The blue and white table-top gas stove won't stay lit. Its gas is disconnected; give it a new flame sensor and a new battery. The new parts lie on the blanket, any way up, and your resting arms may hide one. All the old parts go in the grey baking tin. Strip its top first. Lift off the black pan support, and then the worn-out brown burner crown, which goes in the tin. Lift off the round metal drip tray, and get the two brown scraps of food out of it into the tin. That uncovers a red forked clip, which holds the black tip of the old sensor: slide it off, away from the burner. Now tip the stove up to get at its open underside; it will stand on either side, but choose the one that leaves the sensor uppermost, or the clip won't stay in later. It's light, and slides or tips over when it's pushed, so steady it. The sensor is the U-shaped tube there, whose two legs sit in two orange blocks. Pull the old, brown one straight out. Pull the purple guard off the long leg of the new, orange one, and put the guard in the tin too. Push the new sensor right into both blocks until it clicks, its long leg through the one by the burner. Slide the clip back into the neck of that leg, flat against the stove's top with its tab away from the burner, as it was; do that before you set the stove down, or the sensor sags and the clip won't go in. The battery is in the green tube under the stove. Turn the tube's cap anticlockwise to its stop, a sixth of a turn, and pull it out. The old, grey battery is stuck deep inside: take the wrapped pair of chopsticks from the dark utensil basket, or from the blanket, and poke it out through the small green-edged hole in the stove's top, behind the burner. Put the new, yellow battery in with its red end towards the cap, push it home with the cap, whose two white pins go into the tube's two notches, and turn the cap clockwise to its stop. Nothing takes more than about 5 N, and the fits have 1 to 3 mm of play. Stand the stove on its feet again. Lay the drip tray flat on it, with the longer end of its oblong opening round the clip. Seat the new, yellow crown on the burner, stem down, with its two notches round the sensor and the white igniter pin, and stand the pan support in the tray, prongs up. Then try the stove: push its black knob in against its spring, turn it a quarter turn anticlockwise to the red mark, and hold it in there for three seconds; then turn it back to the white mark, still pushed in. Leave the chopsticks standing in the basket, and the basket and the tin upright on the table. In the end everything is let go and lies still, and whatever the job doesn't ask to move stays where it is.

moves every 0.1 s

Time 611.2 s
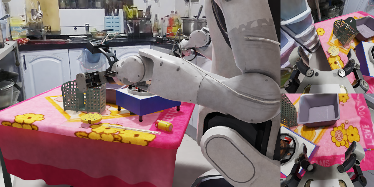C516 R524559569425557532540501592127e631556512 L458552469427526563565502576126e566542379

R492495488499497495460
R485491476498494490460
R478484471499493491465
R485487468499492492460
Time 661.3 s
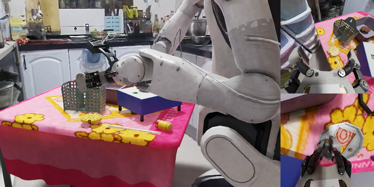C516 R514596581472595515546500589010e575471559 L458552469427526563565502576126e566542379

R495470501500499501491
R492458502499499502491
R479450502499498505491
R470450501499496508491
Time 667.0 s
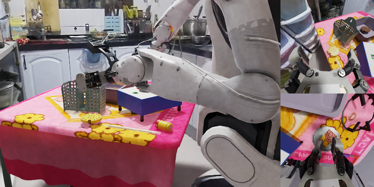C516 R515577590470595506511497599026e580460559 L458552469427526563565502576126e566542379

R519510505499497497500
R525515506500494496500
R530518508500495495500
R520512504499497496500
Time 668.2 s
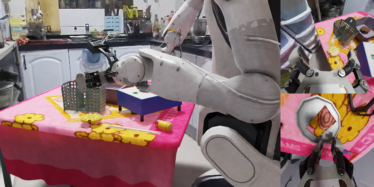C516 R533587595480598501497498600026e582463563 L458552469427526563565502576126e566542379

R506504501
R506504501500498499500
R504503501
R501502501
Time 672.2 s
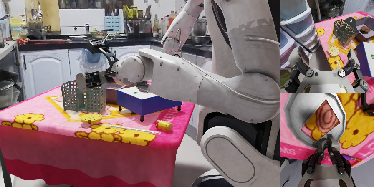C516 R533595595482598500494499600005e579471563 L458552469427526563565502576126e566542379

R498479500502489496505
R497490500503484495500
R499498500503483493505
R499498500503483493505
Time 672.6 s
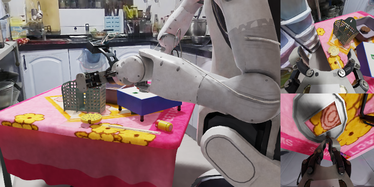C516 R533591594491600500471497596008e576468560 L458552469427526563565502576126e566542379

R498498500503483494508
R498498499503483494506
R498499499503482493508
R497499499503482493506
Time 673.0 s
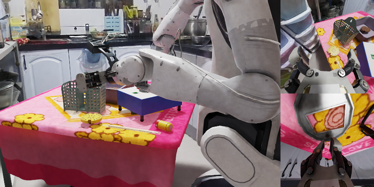C516 R533590594500600503447497585017e572469556 L458552469427526563565502576126e566542379

R497498500503483494508
R498498500503483494506
R499499499502490496500
R498500498
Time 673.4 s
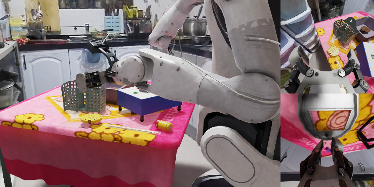C516 R533589594506600507432499574023e569470554 L458552469427526563565502576126e566542379

hold
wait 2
R501507501
R502513501
R503514501
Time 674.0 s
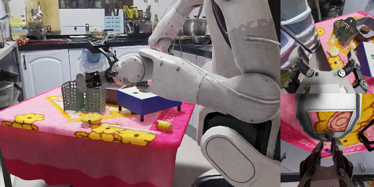C516 R533593594507600507432499573023e569472554 L458552469427526563565502576126e566542379

R502508501
R501506501
R500506501
R501507501
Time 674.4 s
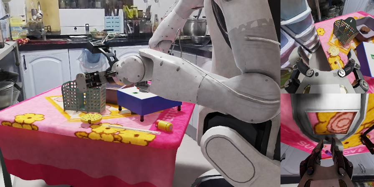C516 R534595594507600507432499573023e569475554 L458552469427526563565502576126e566542379

R501507501
R501507501
R501507501
R501505501
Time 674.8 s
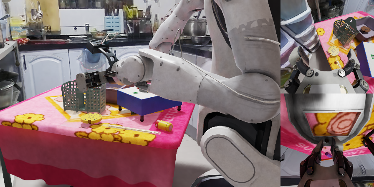C516 R534598595507600507432499573023e569477554 L458552469427526563565502576126e566542379

R500502500500500500477
R499500500500500500477
R499500500500500500488
R500500500500500501490
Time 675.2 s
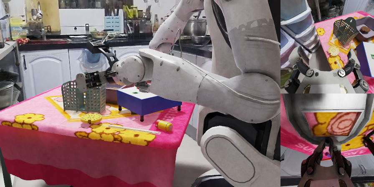C516 R534598595507600507432499573011e569477554 L458552469427526563565502576126e566542379

R500500500500500501490
R500500500500500500490
hold
hold
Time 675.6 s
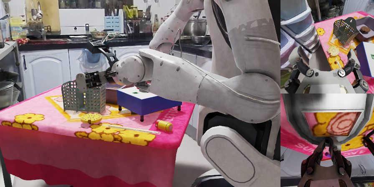C516 R534598595506600508432499573011e569476554 L458552469427526563565502576126e566542379

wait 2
R500492499
R500485499
R495471499499501502490
R491462497499503503490
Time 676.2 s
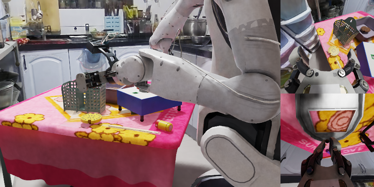C516 R533590594505600506433499574011e570470554 L458552469427526563565502576126e566542379

R477457493498508509490
R467458487497511513490
R462462484496512514490
R461465483496512514490
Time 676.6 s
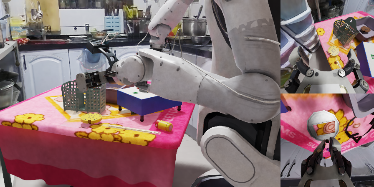C516 R520575589488599502448492585011e573459552 L458552469427526563565502576126e566542379

R463475484496511512490
R466483485497509510490
R470489487497507509490
R469492487497507509490
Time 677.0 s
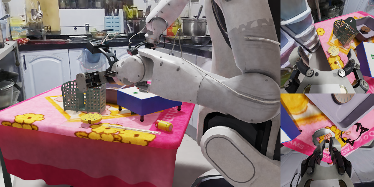C516 R506568583474597500461490592011e573456551 L458552469427526563565502576126e566542379

R467496486498508509490
R467498484498508509490
R467499483497508509490
R466500484497508509490
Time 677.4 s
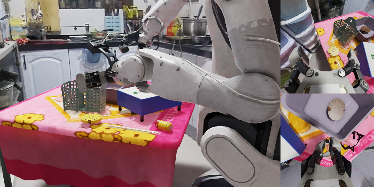C516 R493567578461592501475489596011e571458550 L458552469427526563565502576126e566542379

R465500484497508509490
R479500489498504505490
R479503490498504506490
R471506488497508509490
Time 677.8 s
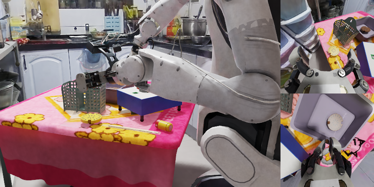C516 R482568574452588502486490598011e568463549 L458552469427526563565502576126e566542379

R468508483497508509490
R470511484497508509490
R470515485497508509490
R472518486497508508490
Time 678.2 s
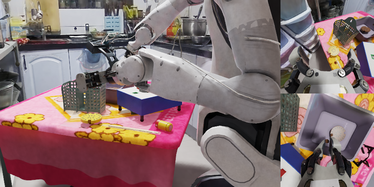C516 R469572569441581506500493600011e564471547 L458552469427526563565502576126e566542379

R472520486497507509490
R475520487497507509490
R480520488497506507490
R484515491498505505490
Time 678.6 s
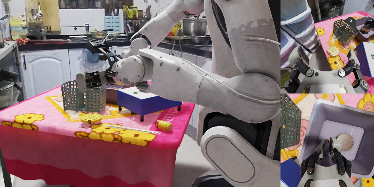C516 R460580565433574509510497599011e561482545 L458552469427526563565502576126e566542379

R490514495499503503490
R495513497
R497512498
R497510498
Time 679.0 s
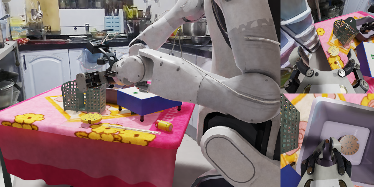C516 R458585564432573510512498599011e560489543 L458552469427526563565502576126e566542379

R498508498500501501490
R499507498
R498507498
R498506499
